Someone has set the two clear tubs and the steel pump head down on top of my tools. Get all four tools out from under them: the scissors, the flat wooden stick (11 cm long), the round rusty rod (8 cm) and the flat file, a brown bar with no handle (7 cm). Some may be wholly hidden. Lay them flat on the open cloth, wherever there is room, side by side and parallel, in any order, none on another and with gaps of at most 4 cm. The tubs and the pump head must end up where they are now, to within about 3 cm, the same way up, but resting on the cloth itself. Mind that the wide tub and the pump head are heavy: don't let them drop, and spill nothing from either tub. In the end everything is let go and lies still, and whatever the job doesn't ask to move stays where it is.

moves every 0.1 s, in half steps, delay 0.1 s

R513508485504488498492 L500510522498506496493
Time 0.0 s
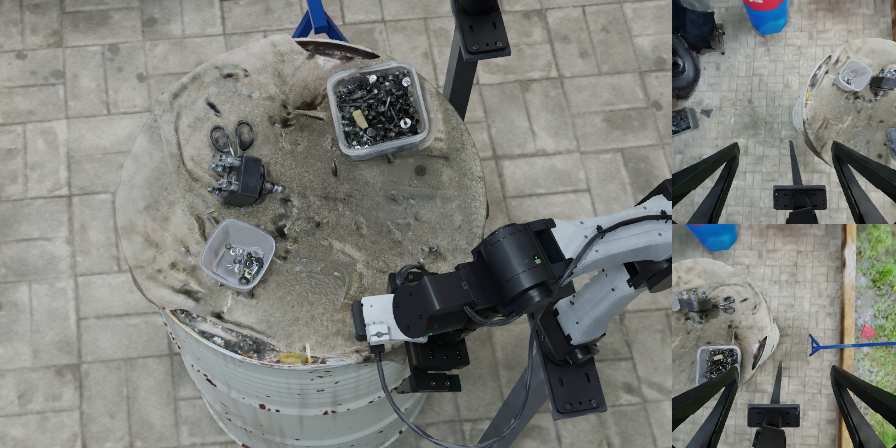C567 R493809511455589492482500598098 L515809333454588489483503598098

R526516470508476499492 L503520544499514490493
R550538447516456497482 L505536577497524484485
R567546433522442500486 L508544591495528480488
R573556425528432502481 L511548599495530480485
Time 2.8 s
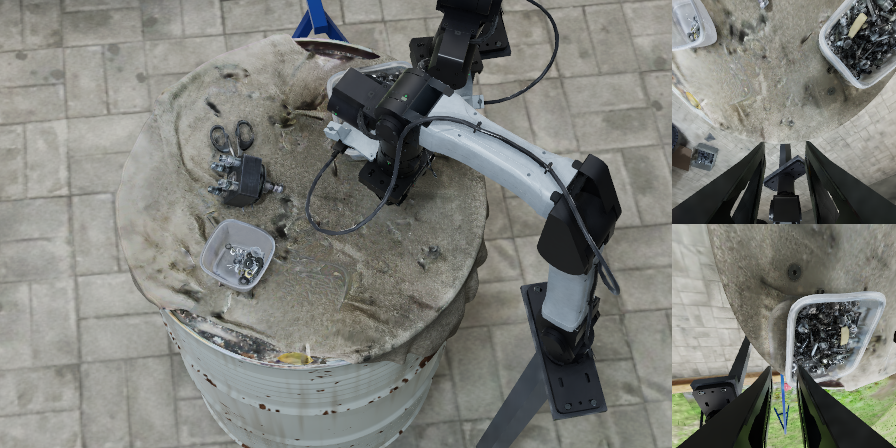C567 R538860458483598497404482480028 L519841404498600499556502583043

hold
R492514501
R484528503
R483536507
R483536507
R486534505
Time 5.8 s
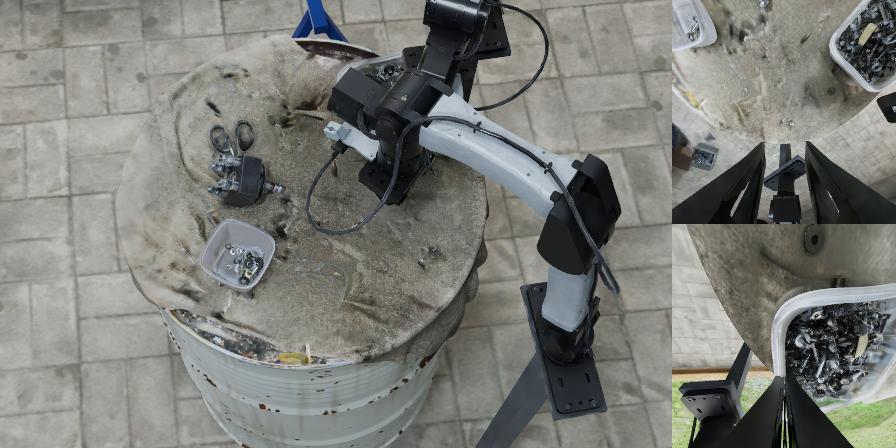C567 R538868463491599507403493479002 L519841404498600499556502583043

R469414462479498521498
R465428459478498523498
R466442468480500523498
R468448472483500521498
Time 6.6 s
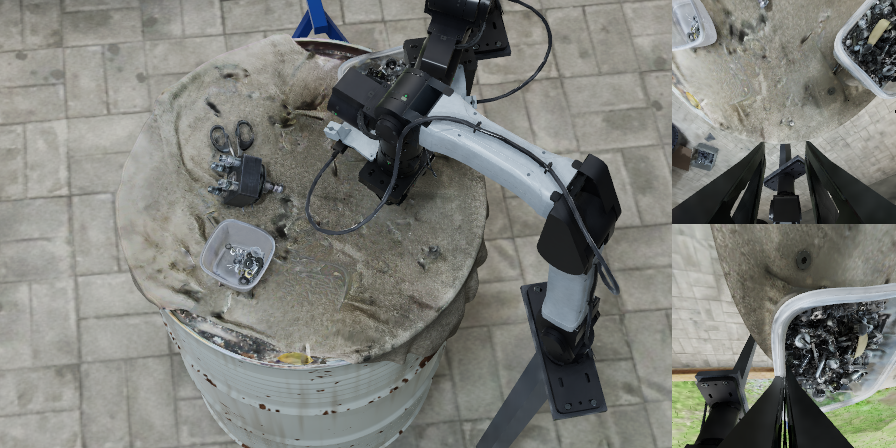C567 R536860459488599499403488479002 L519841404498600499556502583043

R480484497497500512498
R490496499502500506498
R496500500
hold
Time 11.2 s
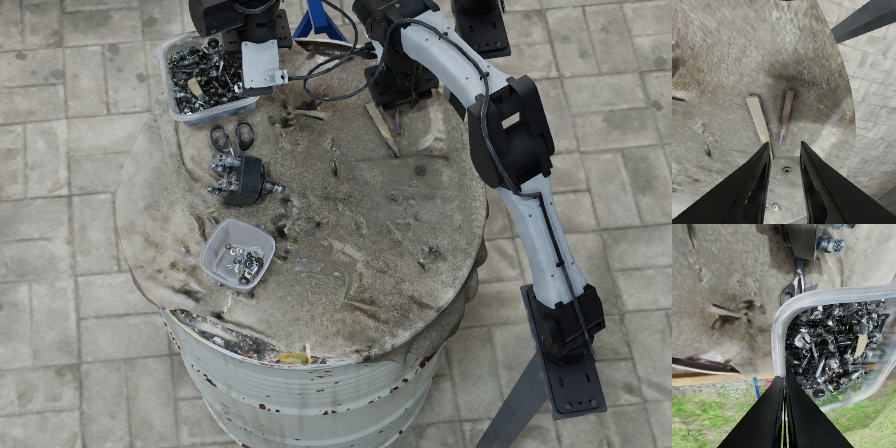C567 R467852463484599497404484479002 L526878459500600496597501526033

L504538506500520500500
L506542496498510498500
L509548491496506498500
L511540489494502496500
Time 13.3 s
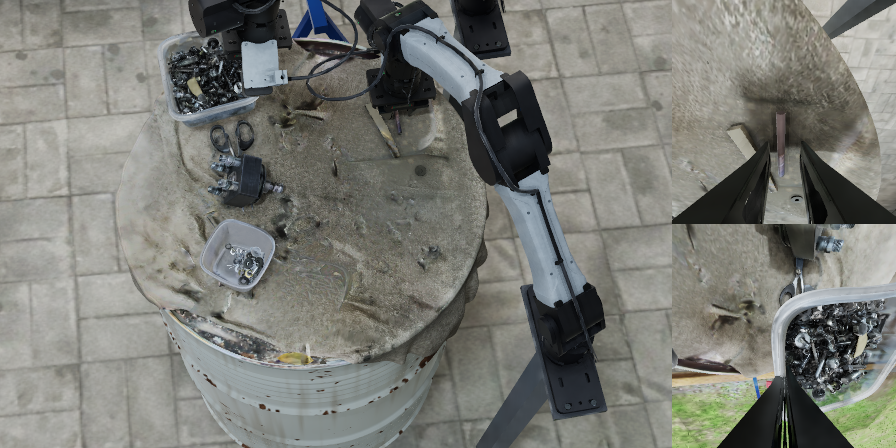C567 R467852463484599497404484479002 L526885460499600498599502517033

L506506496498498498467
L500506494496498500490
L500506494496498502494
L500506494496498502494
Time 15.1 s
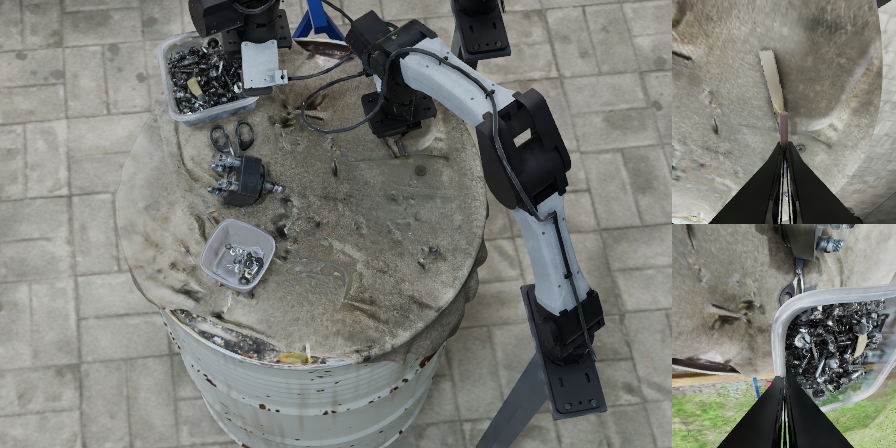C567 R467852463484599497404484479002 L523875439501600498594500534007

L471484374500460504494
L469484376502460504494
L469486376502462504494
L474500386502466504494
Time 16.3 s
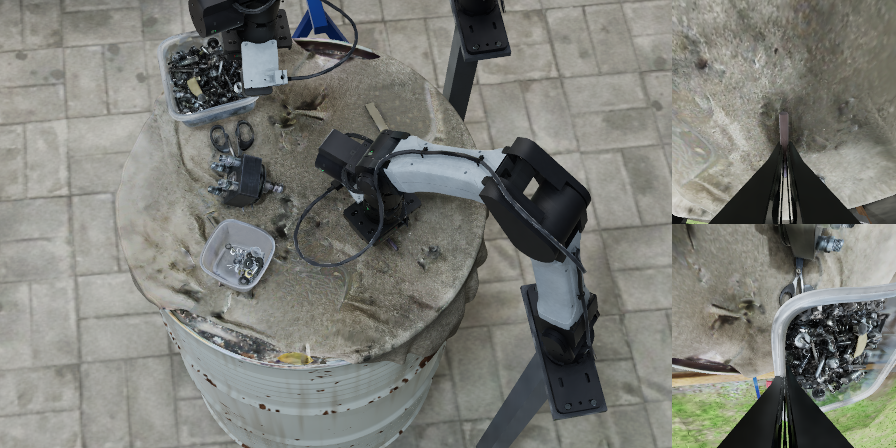C567 R467852463484599497404484479002 L516883405501600498578500563007

L495508488
L495508488
L495508488
L497508490
L497504492
L498502496
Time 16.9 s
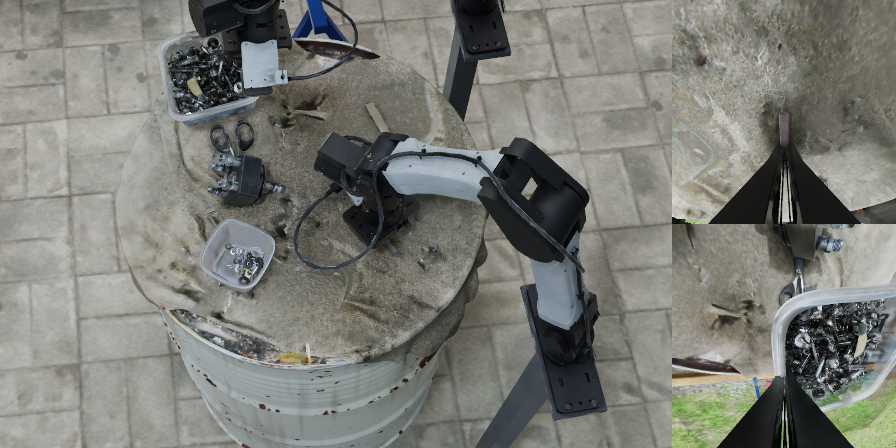C567 R467852463484599497404484479002 L516884404501600497577501564007

hold
hold
hold
L500500500502500500514
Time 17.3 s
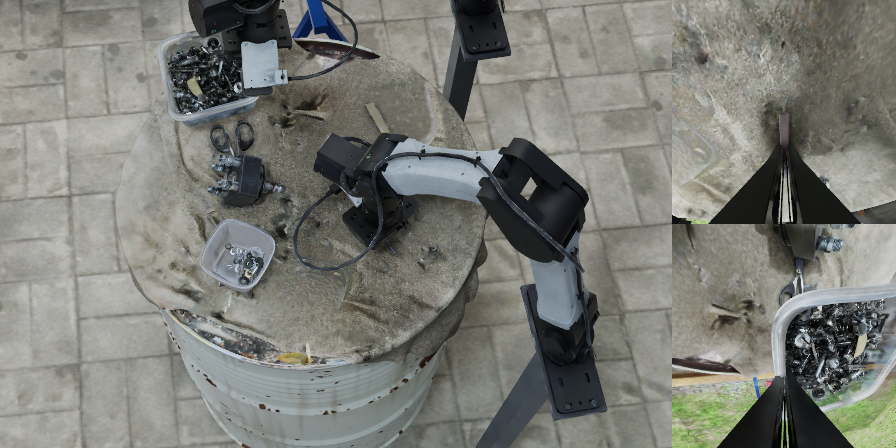C567 R467852463484599497404484479002 L516884404501600497577501564007

L500500500502500500512
L500500500500500500508
hold
hold
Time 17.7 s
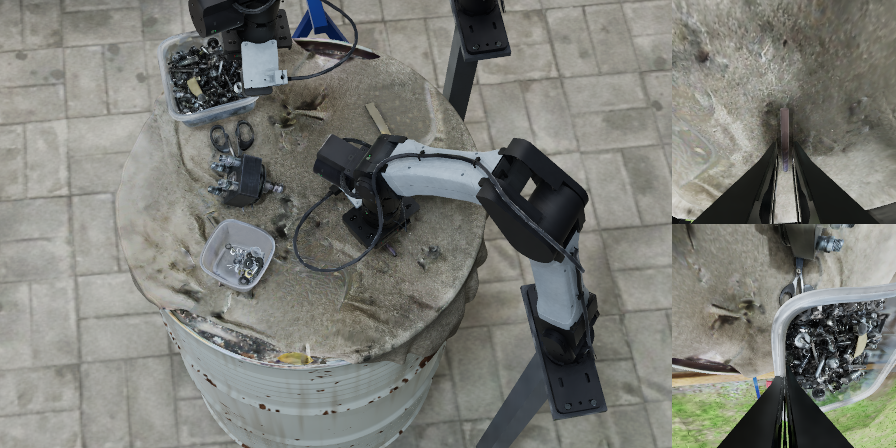C567 R467852463484599497404484479002 L516884403501600497577501564018

hold
L500476502
L500452502
L498438530502504502505
L487426565507508509505
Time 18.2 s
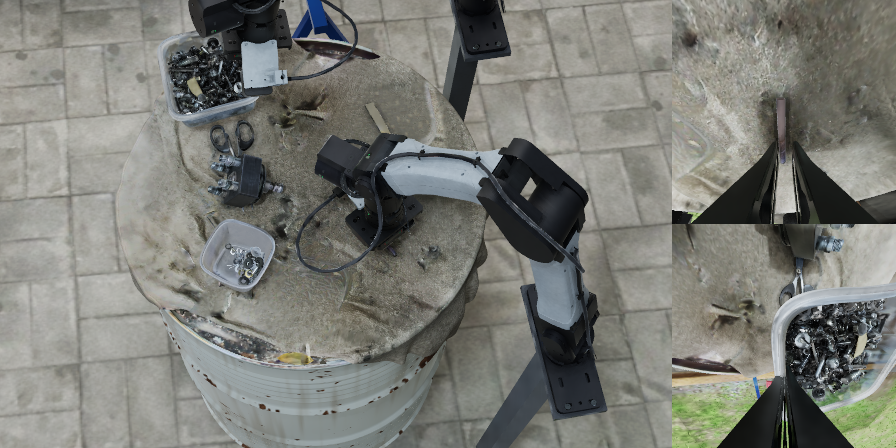C567 R467852463484599497404484479002 L518882402505600494577500564020

L490440608507514511510
L501462634506518506507
L508484645504520504509
L514494641502518500506
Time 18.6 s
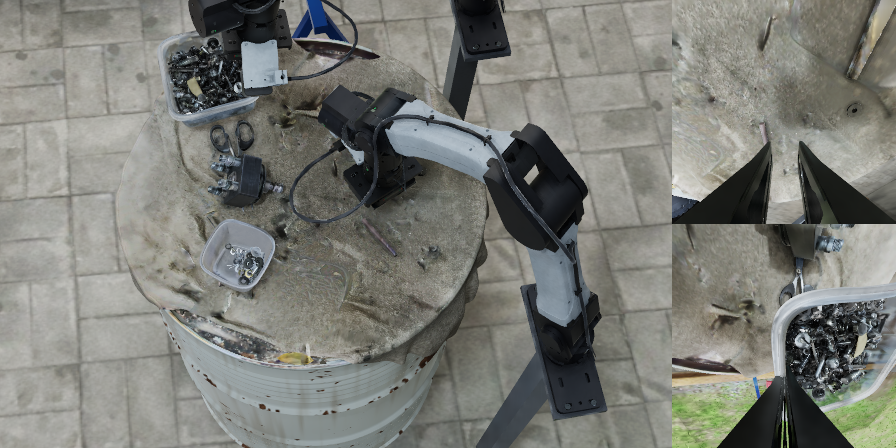C567 R467852463484599497404484479002 L517875422501600496584501554032

L512490637502516502506
L510486637504516502500
L508488613504512502500
L508490589504508502500
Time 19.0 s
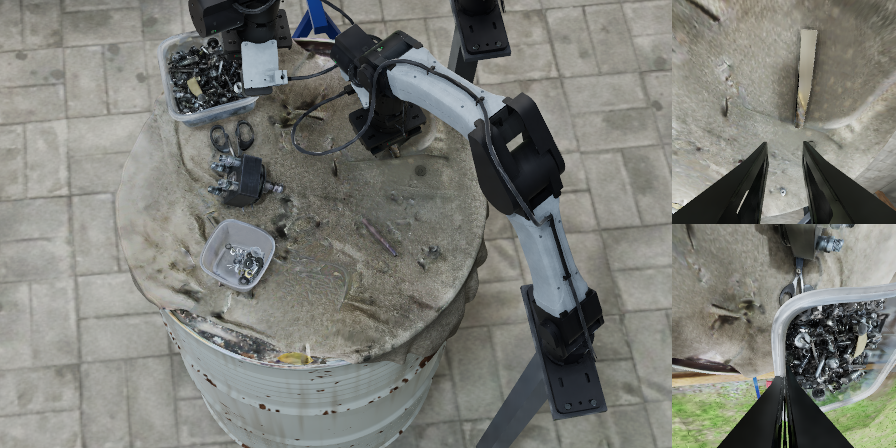C567 R467852463484599497404484479002 L520875443501600496590501544038

L504490552
L502490528
L503490516
L503492512
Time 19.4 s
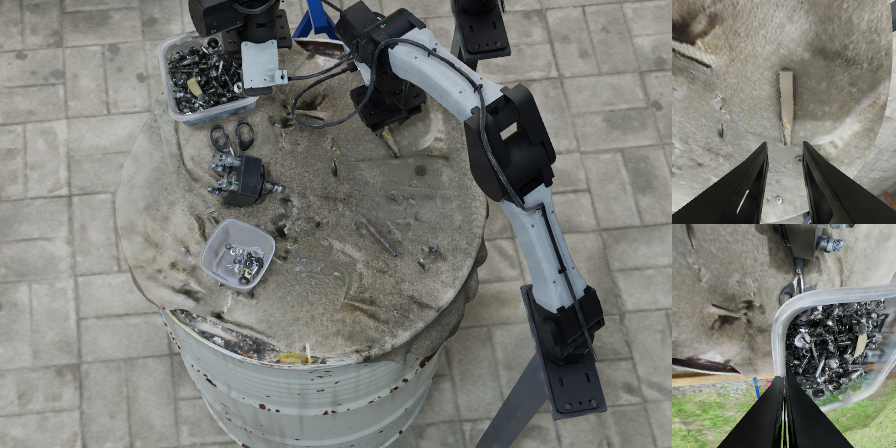C567 R467852463484599497404484479002 L520875448500600496590501543038

L503492512
L505494512
L505494510
L505498508
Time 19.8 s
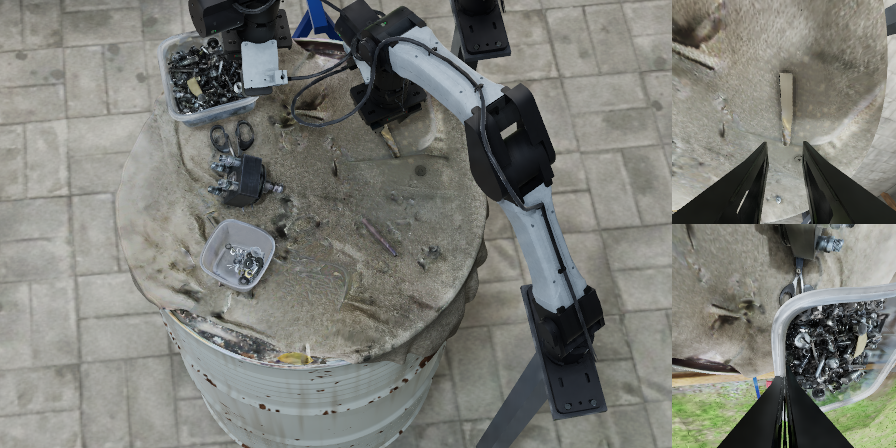C567 R467852463484599497404484479002 L520874449500600497590502543038

L502500504
hold
hold
hold
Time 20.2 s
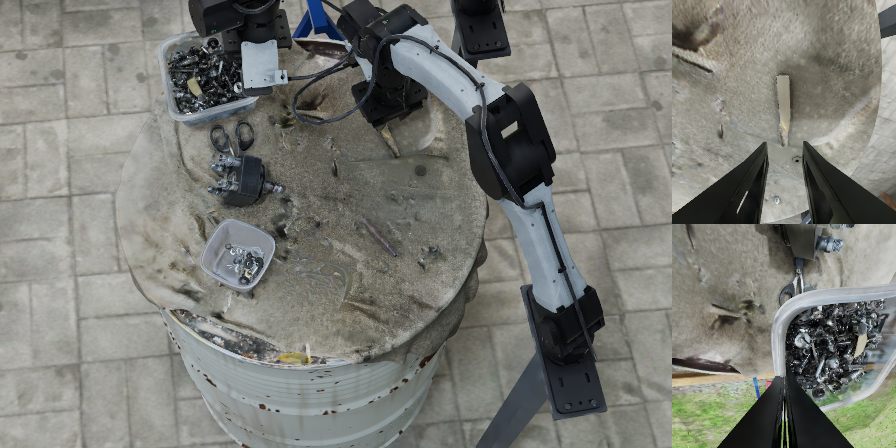C567 R467852463484599497404484479002 L520874450500600497590502543038

hold
L497516508
L493532516
L493546514
L495550512
L500542506
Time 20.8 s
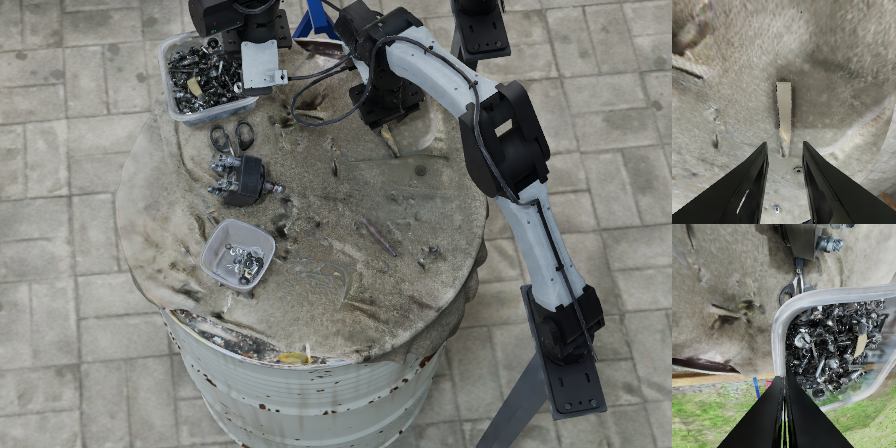C567 R467852463484599497404484479002 L519880452500600497590502543038

L504540498
L509544491
L511548491494502496500
L511536489494502496500
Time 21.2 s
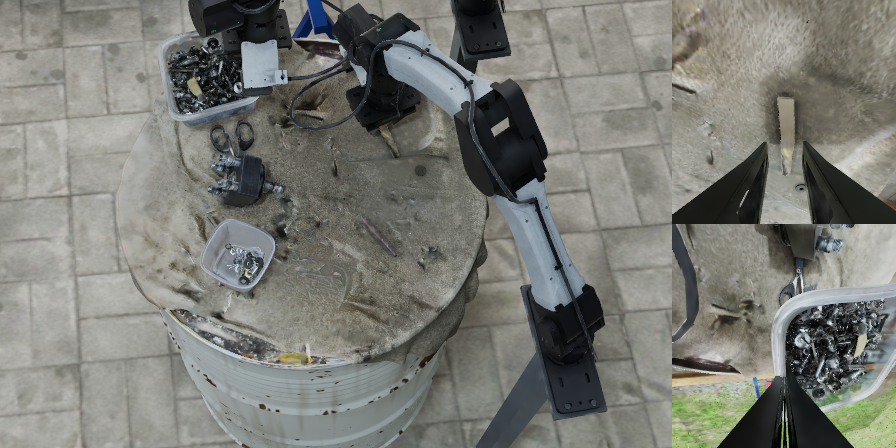C567 R467852463484599497404484479002 L518884453499600498590502543038

L511526491
L509516493
L509514493
L509516493
L509516493
L509514493
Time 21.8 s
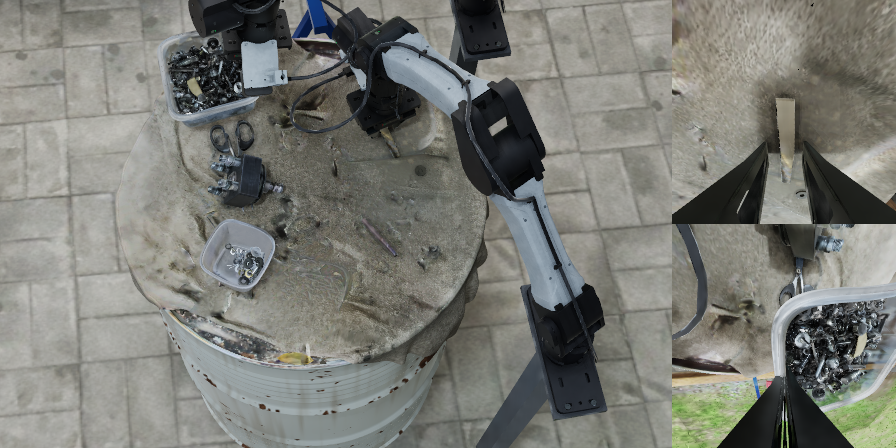C567 R467852463484599497404484479002 L518885452499600497590502543038

L509514493
L509514493
L509514493
L509514493
L509514493
L509514493
L509514493498500498462
L509514493496500498462
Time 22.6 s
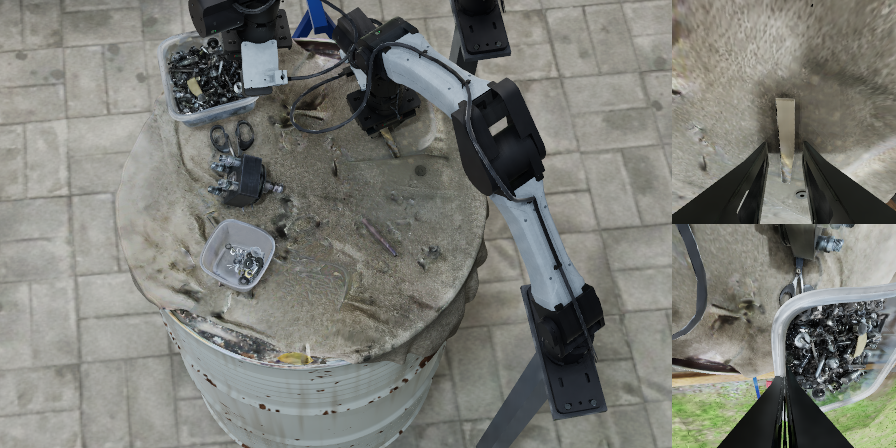C567 R467852463484599497404484479002 L519885453501600499590499543015

L501514486494500502486
L499514486494500500486
L499514486494500500486
L492460495500500504490
L485408507505500508490
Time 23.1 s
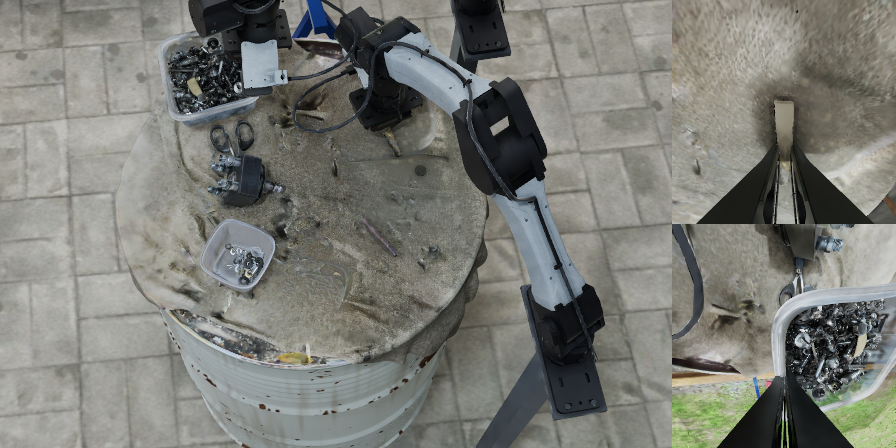C567 R467852463484599497404484479002 L520885453501600499590500543015

L481410511507500511490
L472424524515500513490
L483448513511500511490
L485452511509500509490
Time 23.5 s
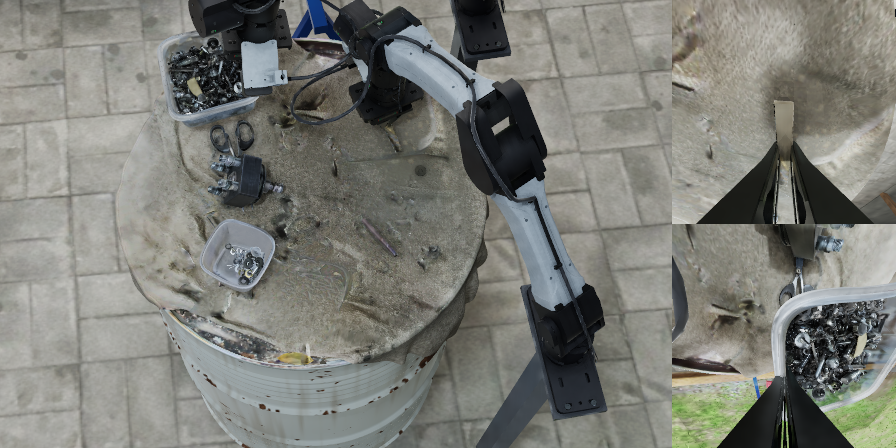C567 R467852463484599497404484479002 L519880453501600498590500543015

L490438473507494509490
L492424437507488509490
L501432396506482506490
L493450371504476506490
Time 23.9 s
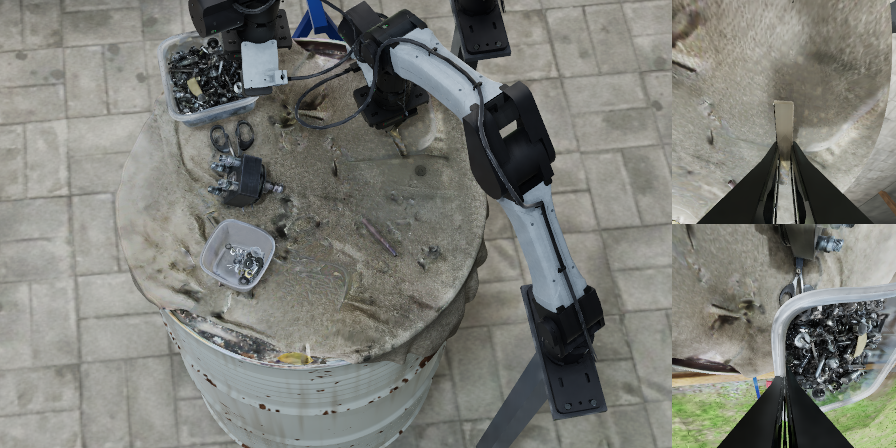C567 R467852463484599497404484479002 L521874446500600498589500545015

R516494499 L498476356500472502490
R530488498 L502492354498472500490
R558492496 L506502362498474500490
R586496496 L505508370500476502490
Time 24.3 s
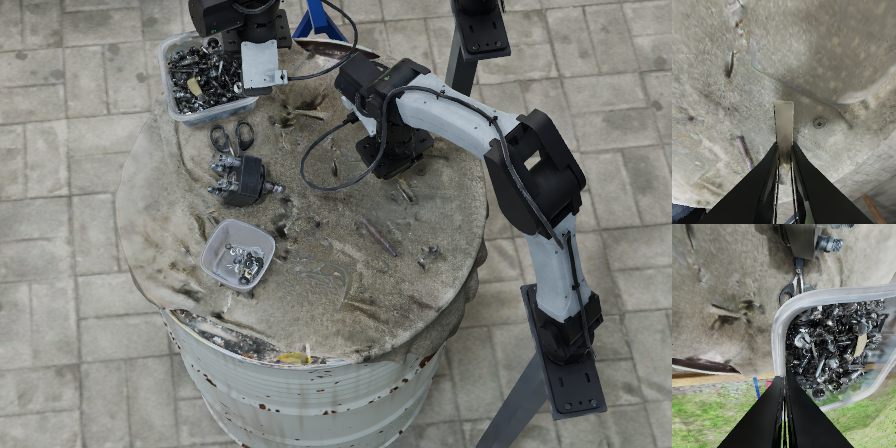C567 R467853463484599498403484480002 L522874421503600496581500558015

R611496494500500502498 L502526410502484502490
R615490490496500506498 L500542448502492504490
R611492492495502508498 L500544478
R608498498498504506498 L501538484
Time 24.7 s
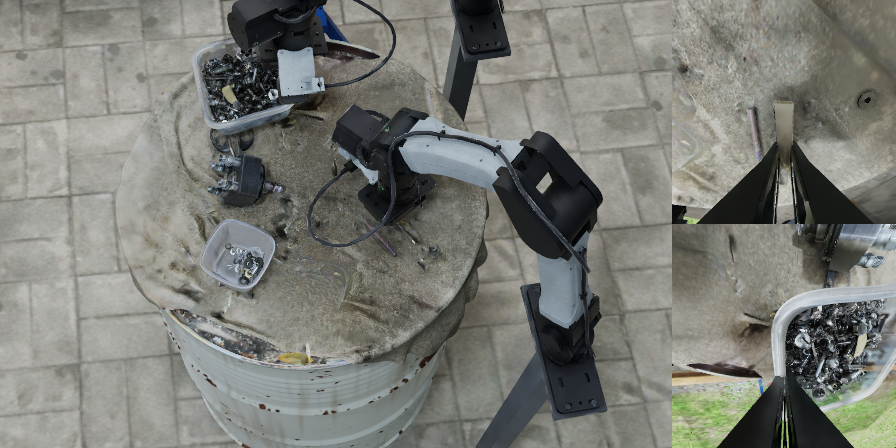C567 R484854461483599497404483478002 L522881410502600498577500564015

R606506501502506504498 L497522488
R604512503502508502498 L499514488
R600514505502508504498 L497508488
R598514507502508506498 L497508488
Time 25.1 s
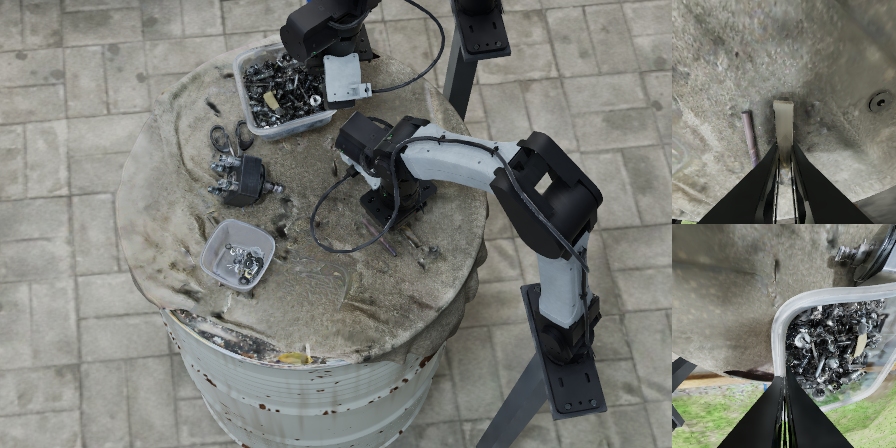C567 R500856459483598496404483478002 L523883410501600498577501564015

R594514509504508506498 L497508488
R591516510504508506498 L497508490
R585518512504510506498 L499506490
R583520516504510506498 L500506494
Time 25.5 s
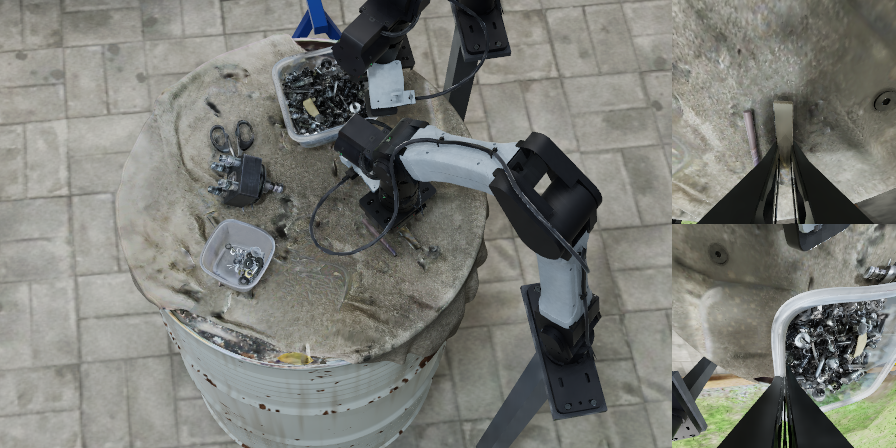C567 R515858457482598496404482477002 L522883409501600498577501564015

R581522518506510506498 L500504496
R577524517506510506498
R563536518505510508498
R550550524507512509498
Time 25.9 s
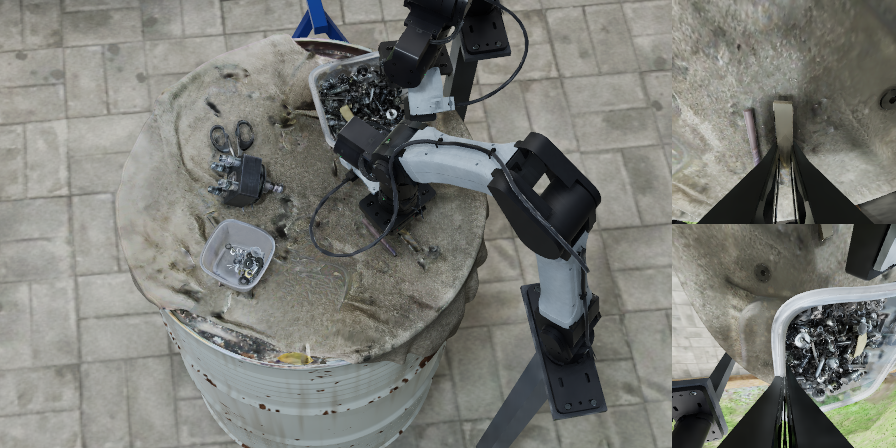C567 R529860455482598494404482477002 L522884409501600497577501564015

R526560528509512509498
R512566533509510509498
R500562532511506509498
R500558534513504509498
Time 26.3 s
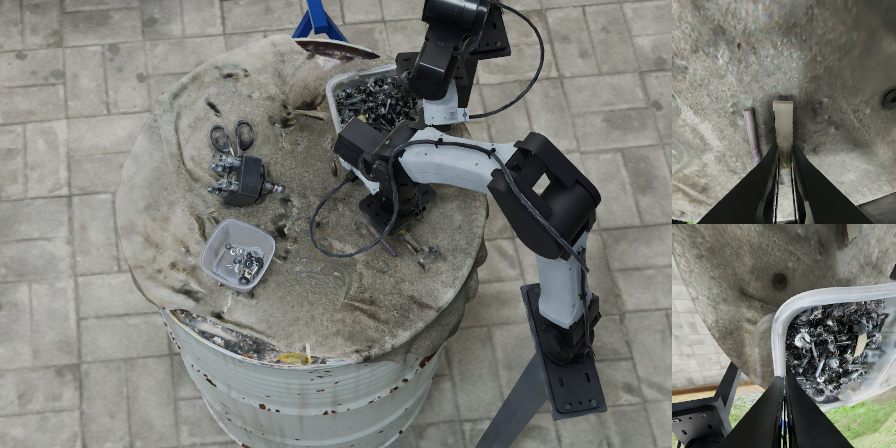C567 R533868454481598492404480482002 L522884409501600497577501564015

R499556536516502507498
R499556536518500507498
R501546538520500505498
R501534538518500505498
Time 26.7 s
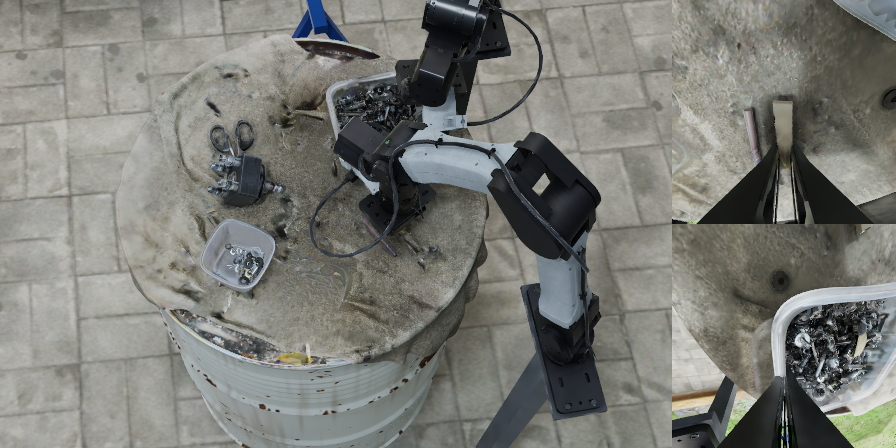C567 R533873454481598492404480483002 L522884409501600497577501564015

R499526536516500507498
R499524536516500507498
R499524536516500507498
R499524536516500507498
R500522532514500505498
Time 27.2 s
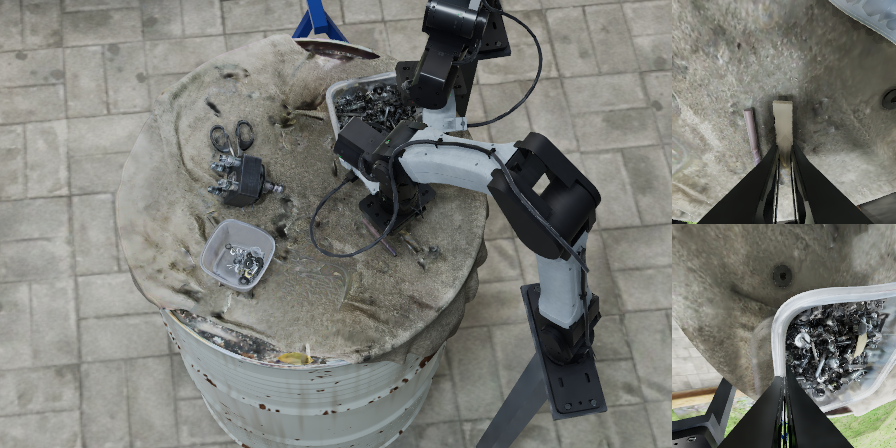C567 R532874455479598494404478482002 L522884409501600497577501564015

R502516524510502503498
R503512518508502501498
R503512516508502499498
R503512516506500498498
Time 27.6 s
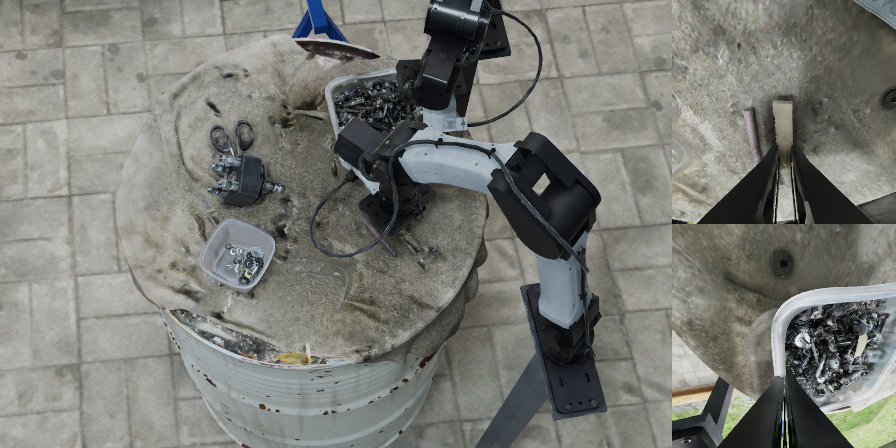C567 R532874456477597495404477482002 L522884409501600497577501564014

R503512516506500498498
R503512516506500498498
R505510514506500498498
R505510512506500498498
R503510512506500498498
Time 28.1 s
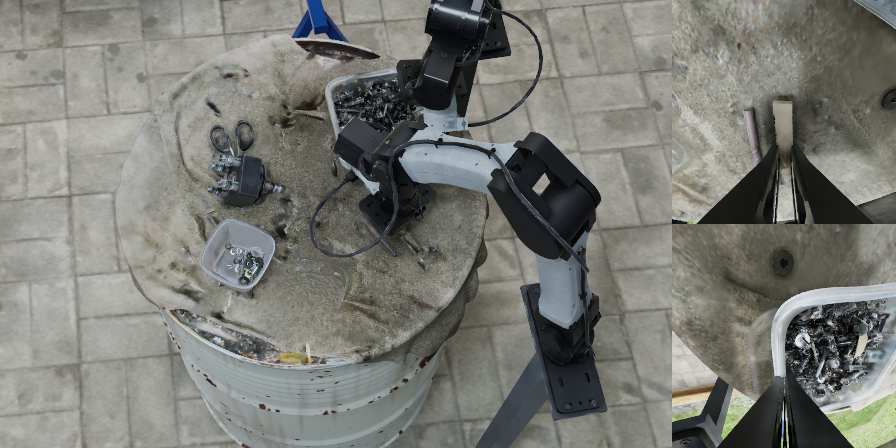C567 R532874456476597495405476481002 L522884409501600497577501564015

R503510510
R503510510
R503510510
R503510510
R503510510
R503510510
R503510510
R503510510
R503510510
R503502510
R503496510
R503496510504500496525 L498500500500500500514
R503496508504500496525 L500500500500500500512
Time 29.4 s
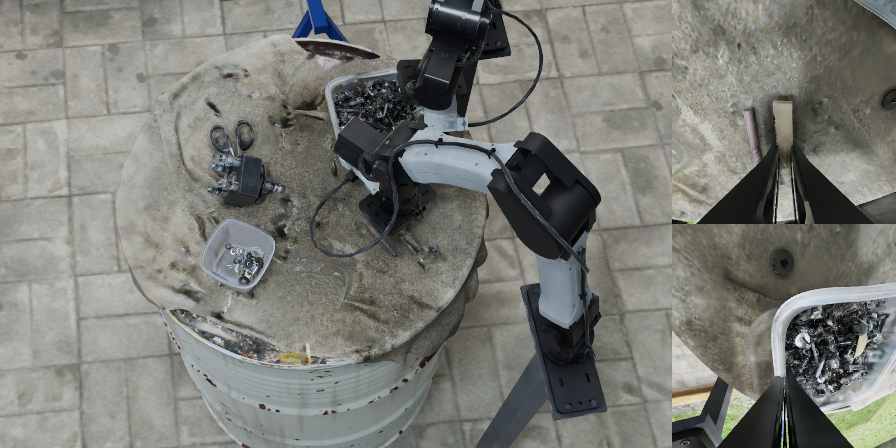C567 R532874458475597498405475481010 L522884409501600497577501564016

R506496500500500496516 L500500502500500500509
R507492482492500493500
R511494481491500491500
R513494481491498489500
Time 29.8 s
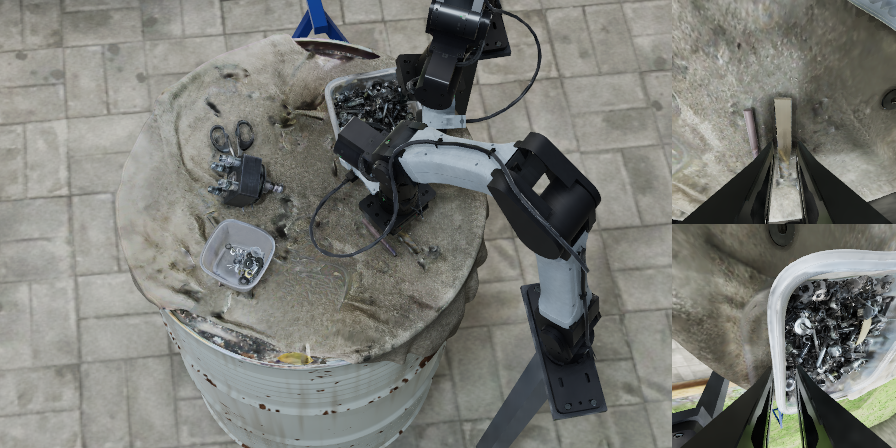C567 R531874460473596502406473480026 L522884409501600497577501564026

R519472481491498489500 L500476500
R521450483493498489500 L498452500
R522428475488500493500 L485434491500492500500
R518418465482500497500 L469424484504482504500
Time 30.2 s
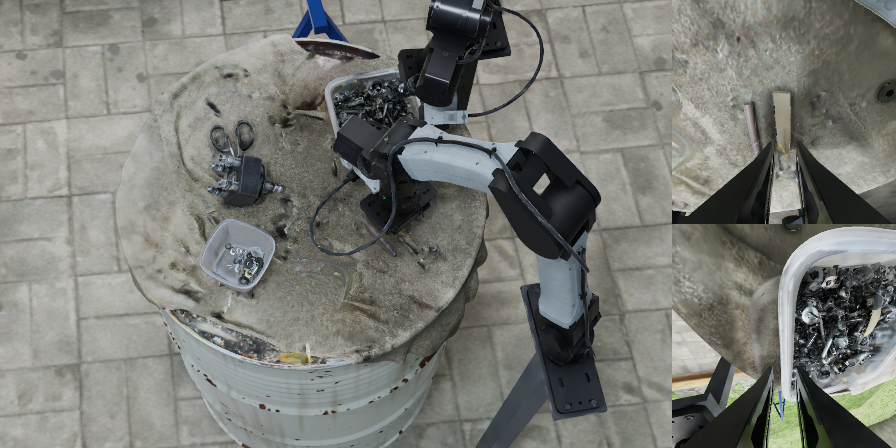C567 R533870462476597505405477480026 L523880408504600495577500564026

R497424456478516496510 L447428458505462508510
R475430450476534494510 L432434439505448508510
R438446436470562492521 L425438427503438508509
R409466429469582488517 L425440425503436508505
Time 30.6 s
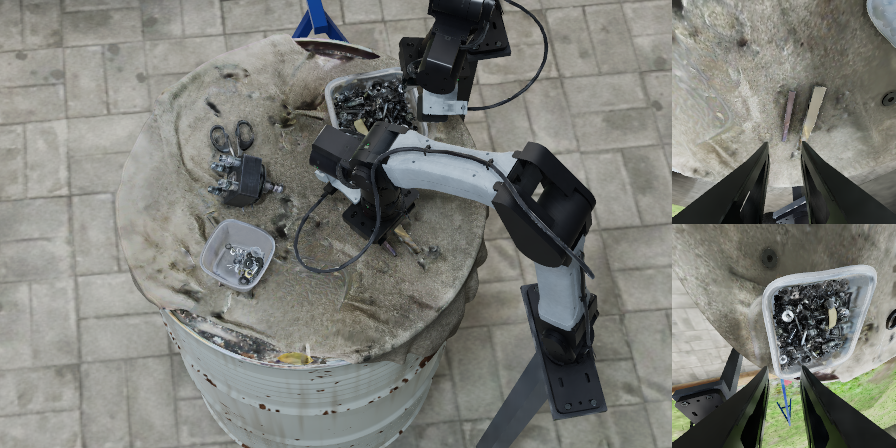C567 R529859457476597500403476496043 L513872398504600496559501581037

R395480426469594486522 L440452440502446506500
R391482424465598486514 L455466453502456504500
R391480420463602485518 L476484476500474500500
R389478420461604487513 L491494489500486498500
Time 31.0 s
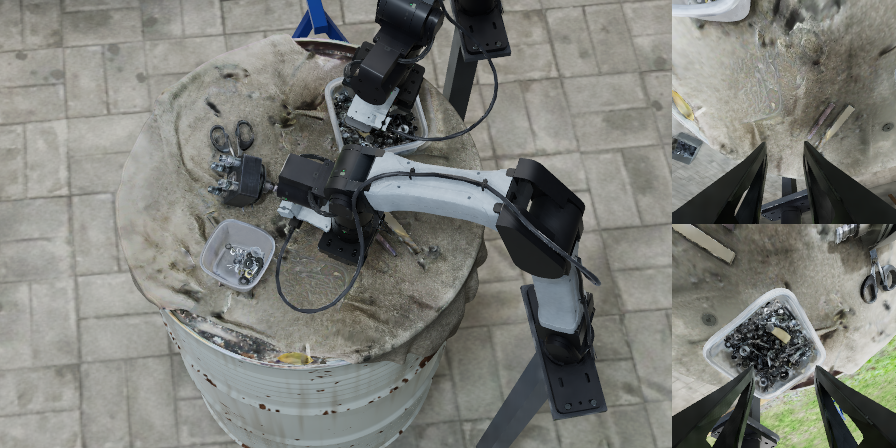C567 R510858448480598499413482547070 L503865388501600498537501593039

R389478420461604487516 L498498496500494498500
R389480422463606485510
R387482424463608485512 L500496498
R385482424463608485508 L500496498
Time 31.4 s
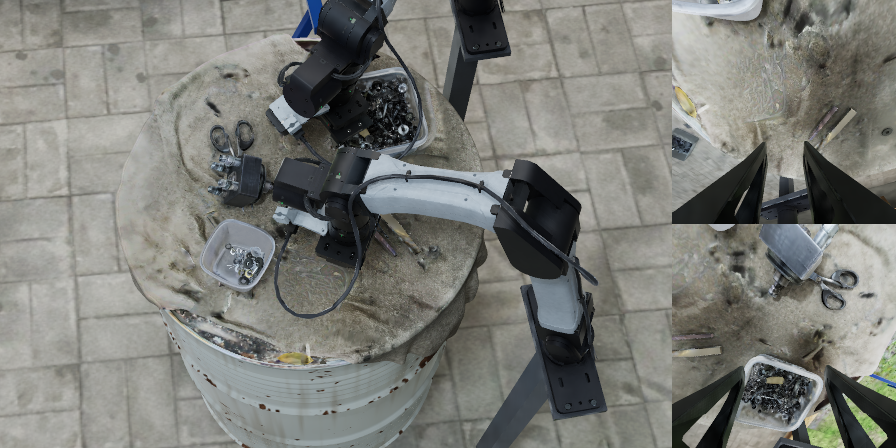C567 R491855436481598494450496587089 L503865388502600498535501594039

R389488426465604488508
R393492428465600488505
R424514445473574490500
R451532460478550492500
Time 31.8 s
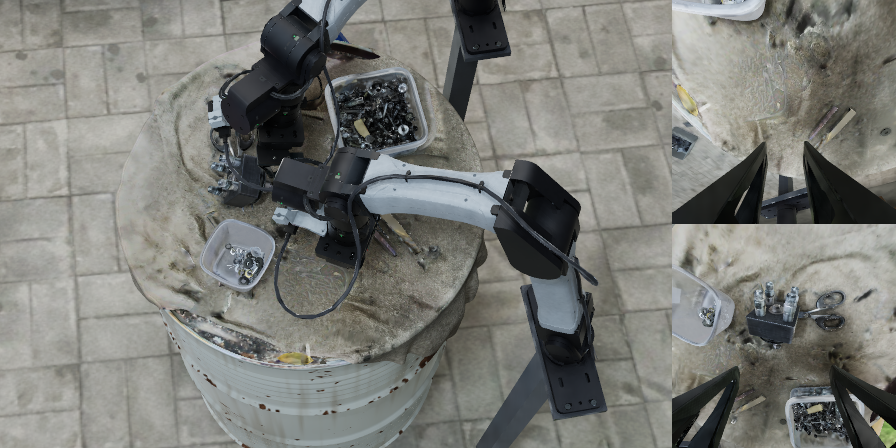C567 R474855426481598489498510599097 L503865388502600498534501594039

R478526476486526493500
R487510479488514497500
R489498483490506499500
R489496485492504499500
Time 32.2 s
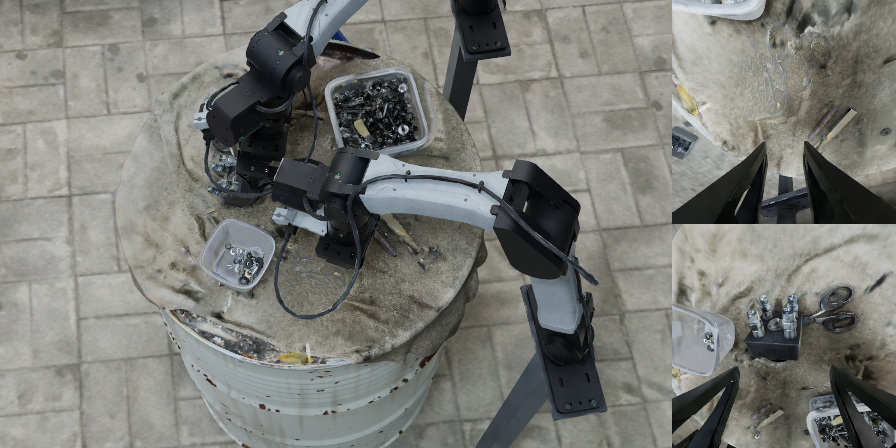C567 R473859425482598489509512599097 L503865388502600498534501594039

R491496487492502499500
R491496487492502499500
R493500491
R495502492
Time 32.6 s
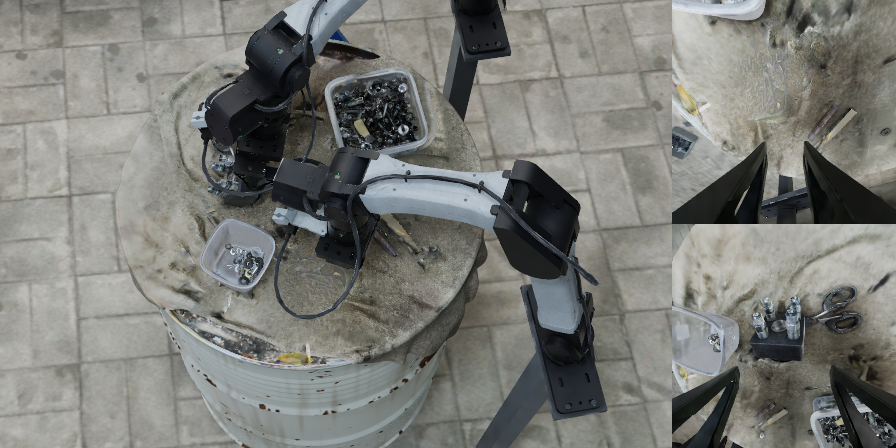C567 R472858424482598487510515598097 L503865388502600498534501594039

R496502496
hold
hold
hold
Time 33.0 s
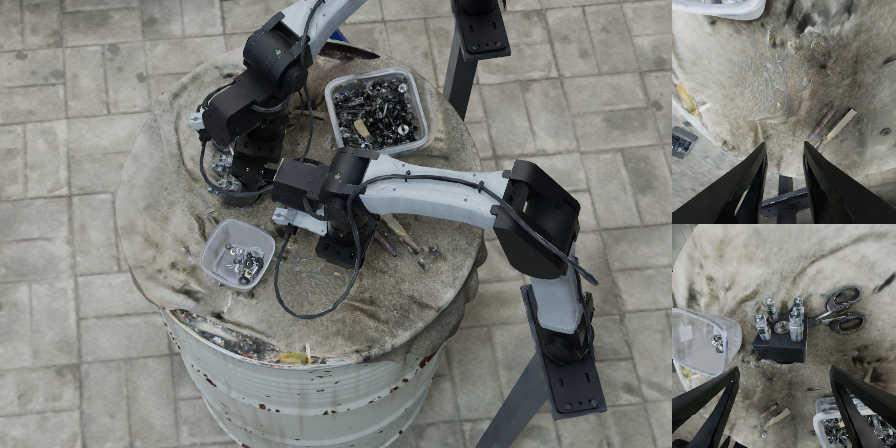C567 R472858423483598486510516598097 L503865388502600498534501594039

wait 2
R492510495510498507494
R484518493517498513494
R484530495521500516495
R488538501521500514500
R494536498515498509500
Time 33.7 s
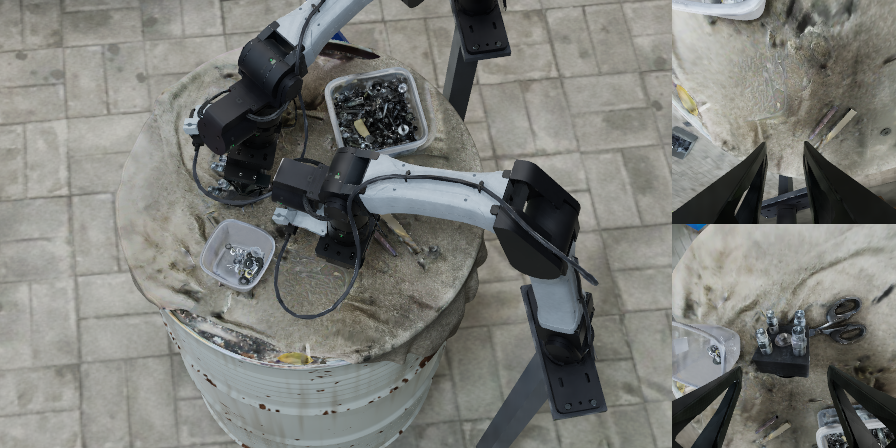C567 R468863423478597492511511599091 L503865388502600498534501594039

R496532496510498507500
R498534498508498505500
R502540502508498503500
R507548509512498499500
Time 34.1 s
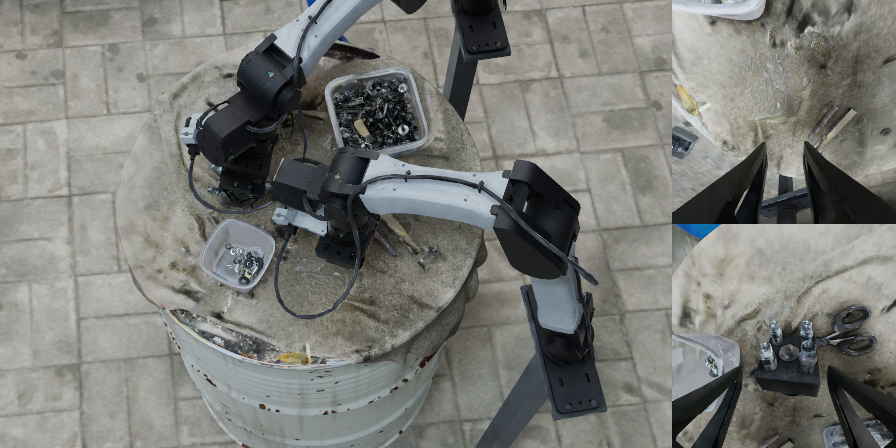C567 R465866421474596491510512599091 L503865388502600498534501594039

R509554511512498497500
R509542511512498497500
R511532511512496497500
R513522509510496499500
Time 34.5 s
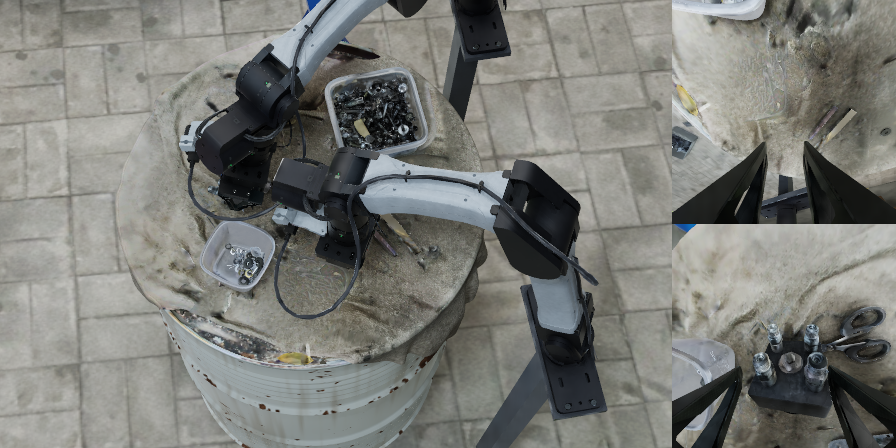C567 R465870420475596492510511599091 L503865388502600498534501594039

R513516509510496499500
R513514509510496499500
R513514509510496499500
R511514511508498499500
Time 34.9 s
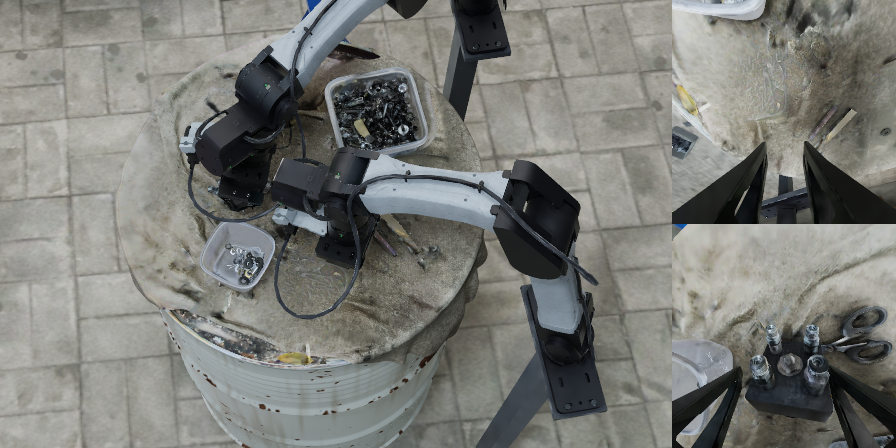C567 R465871421475596493510510599091 L503865388502600498534501594039

R510512507506498498500
R508504503
R504498498
R504498498
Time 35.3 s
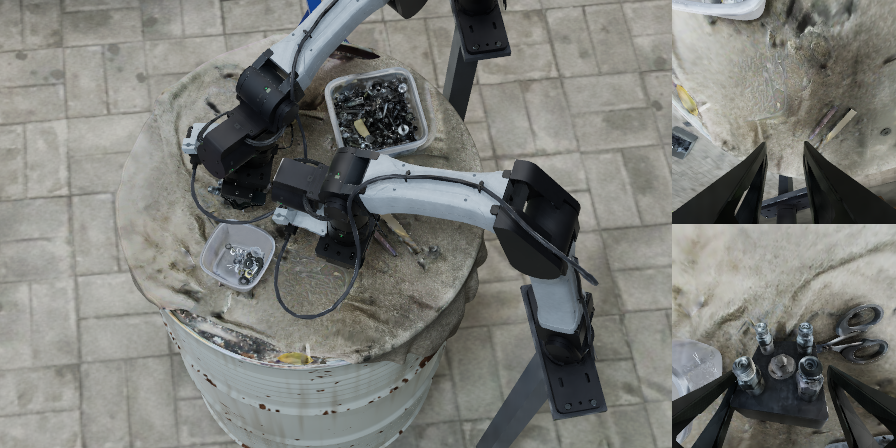C567 R466872422475597496510507599091 L503865388502600498534501594039

R502496498
R500496498
R500496498
R500496498
R500496498
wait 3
R498496500500500502460
R498496500500500502460
